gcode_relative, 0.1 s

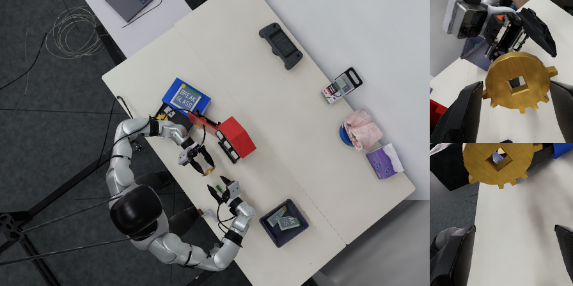R 266 -58 113, -11 95 -30, 91 -2 -42, 59. L 269 4 154, 3 -98 -20, -80 10 -59, 50. Camera 229 -99 1504, 9 12 -99, 80 -60 0

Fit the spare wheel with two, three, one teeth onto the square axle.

T1 G91 G1 X0.1 Y1.5 Z3.8 A3.7 B1.1 C-0.7 S58.9
T2 G91 G1 X-0.1 Y0.3 Z-0.1 A0.0 B0.0 C0.0 S34.7
